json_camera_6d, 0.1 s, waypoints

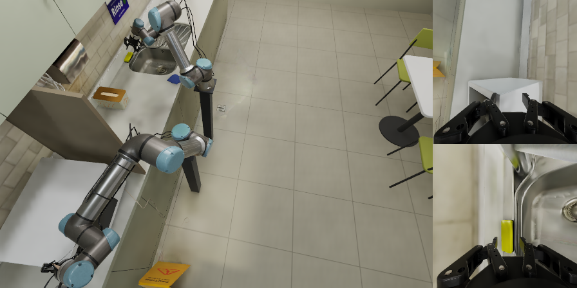R -751 -824 1842, -52 32 79, 83 40 38, 58. L -642 503 860, -70 29 65, -71 -40 -58, 67. Camera 1293, 0 -49 -87
{"right": {"position": [-0.751, -0.824, 1.842], "rotation": [0.191, -0.858, 0.477, 0.832, 0.399, 0.384], "gripper": 0.058}, "left": {"position": [-0.642, 0.503, 0.860], "rotation": [-0.088, 0.869, -0.486, -0.709, -0.398, -0.582], "gripper": 0.067}}

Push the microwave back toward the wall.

{"right": {"position": [-0.751, -0.824, 1.842], "rotation": [0.194, -0.860, 0.473, 0.835, 0.397, 0.380], "gripper": 0.058}, "left": {"position": [-0.660, 0.501, 0.855], "rotation": [-0.102, 0.869, -0.484, -0.703, -0.407, -0.584], "gripper": 0.066}}
